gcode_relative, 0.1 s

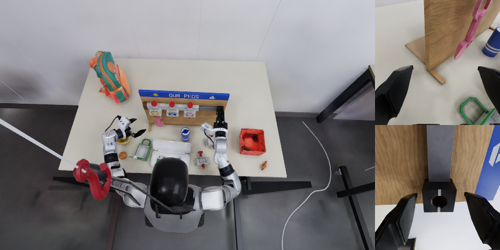R 404 -187 222, 100 0 5, -5 1 100, 59. L 376 220 105, 63 -70 -35, -72 -69 9, 81. Camera -107 -45 1069, 46 1 -89, 4 -100 1

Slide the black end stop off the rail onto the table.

T1 G91 G1 X2.4 Y0.2 Z-0.2 A0.0 B0.0 C0.0 S59.7
